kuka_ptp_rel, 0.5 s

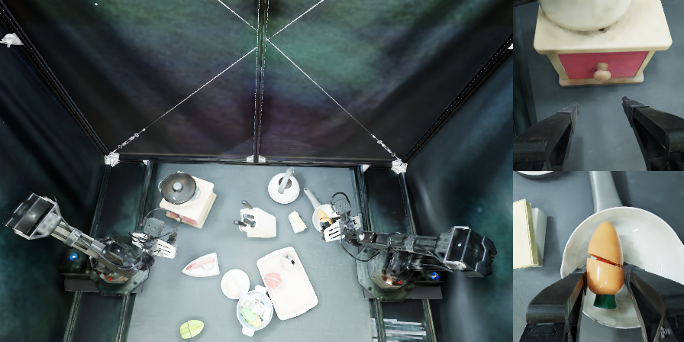R joints -29 -18 73 -100 16 135, 171 -268 32, 51 38 -77, 42 -89 -16, 31. L joints -24 -29 71 58 69 -128, 108 298 95, 74 -26 -62, -32 -95 1, 45. Camera -211 10 1227, 44 -1 -90, 2 -100 2

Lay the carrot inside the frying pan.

R: PTP_REL {A1 0.23, A2 0.89, A3 0.10, A4 -2.83, A5 0.33, A6 3.21}
R: GRIP(22.6)
